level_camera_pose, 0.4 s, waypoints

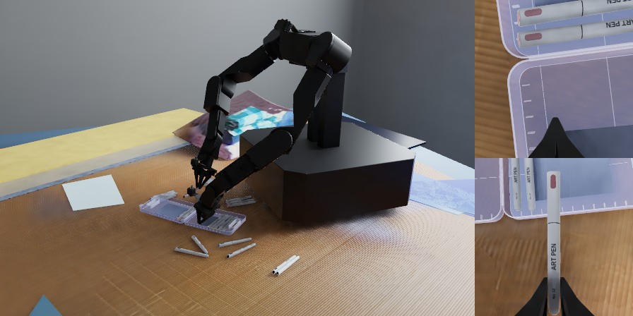R -170 814 1869, -28 84 -46, -86 -1 50, 11. L -150 866 1635, -39 90 18, 53 6 85, 0. Camera 881, 0 34 94, 100 0 0
R457704717472584454414499550011 L463716659461590518553506585000

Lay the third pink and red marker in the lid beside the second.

R435702700472584453411496545000 L464718659463591518553505585000
